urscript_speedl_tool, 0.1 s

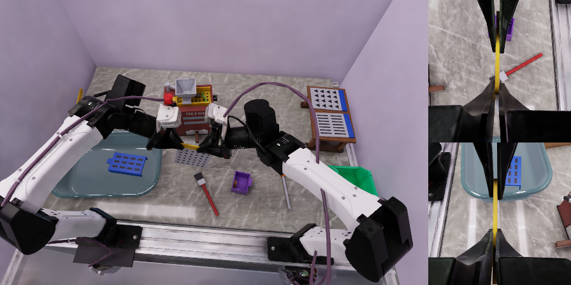R -34 603 327, -96 27 7, 8 1 100, 4. L -90 594 331, 87 49 -8, -8 -3 -100, 4. Camera 849, 1 87 50, 100 -1 0

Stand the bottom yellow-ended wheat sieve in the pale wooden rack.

speedl(in_tool([0.006, 0.003, -0.002, -0.03, -0.01, 0.10]), a=5) # right
rq_move(255) # right
speedl(in_tool([0.003, 0.003, -0.001, 0.00, 0.00, 0.00]), a=5) # left
rq_move(255) # left
